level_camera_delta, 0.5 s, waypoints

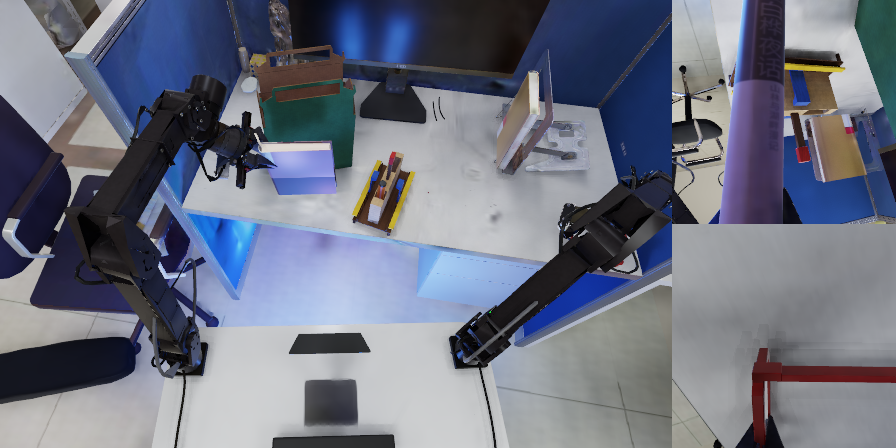R 629 828 419, 0 100 0, 52 0 85, 4. L -123 628 518, 71 69 13, 0 -19 98, 19. Camera 858, 1 86 50, 100 -1 0

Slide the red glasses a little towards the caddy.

R431489522501518501496 L499500500501501500481
